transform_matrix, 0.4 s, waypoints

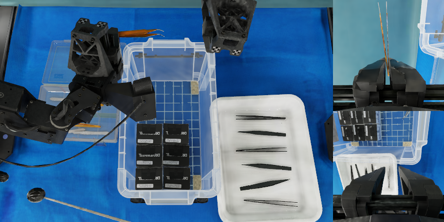R 118 -67 273, -18 19 -96, 98 -1 -19, 22. L 133 98 261, 89 -28 -36, -38 -1 -92, 3. Camera -163 -2 766, 30 2 -95, 2 -100 -1
right matrix: 0.046 0.982 -0.184 0.118 0.982 -0.011 0.188 -0.067 0.182 -0.189 -0.965 0.273; gripper: 0.022
left matrix: -0.258 -0.380 0.888 0.133 -0.959 -0.007 -0.282 0.098 0.113 -0.925 -0.363 0.261; gripper: 0.003

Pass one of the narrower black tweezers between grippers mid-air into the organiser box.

right matrix: 0.049 0.993 -0.104 0.015 0.980 -0.028 0.195 -0.140 0.191 -0.112 -0.975 0.224
left matrix: -0.180 -0.780 0.599 0.079 -0.958 -0.001 -0.288 0.171 0.225 -0.626 -0.747 0.231; gripper: 0.000
